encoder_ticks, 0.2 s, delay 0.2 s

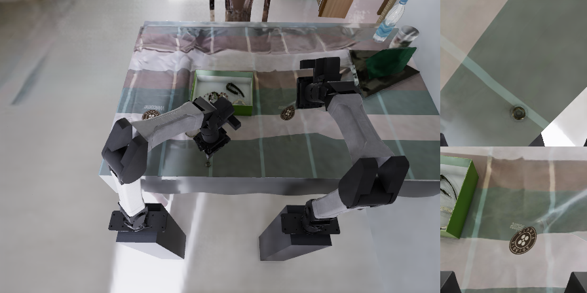R joints 4 85 79 -42 -1 -1, 375 -274 210, 67 7 -74, 10 -99 0, 30. L joints -45 105 84 -61 0 5, 233 73 96, 9 -10 -99, -77 -64 -1, 43. Camera -181 8 886, 49 1 -87, 2 -100 0
2097,3012,2948,1569,2038,2036,30,1535,3246,3007,1349,2052,2106,43

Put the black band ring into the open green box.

2097,3012,2948,1569,2038,2036,31,1522,3256,2988,1356,2047,2093,44
